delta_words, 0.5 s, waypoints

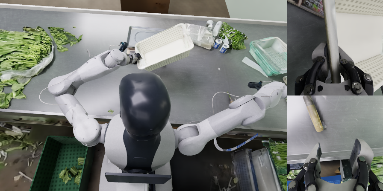R 749 990 460, 12 98 17, 99 -10 -8, 63. L 1 858 728, 62 57 53, 61 -78 13, 7. Camera 1117, 2 89 46, 100 -2 0

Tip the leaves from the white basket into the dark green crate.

R right 1 tipnear 1 open 1 L right 150 down 70 near 60 cw 8 tipleft 11 close 7
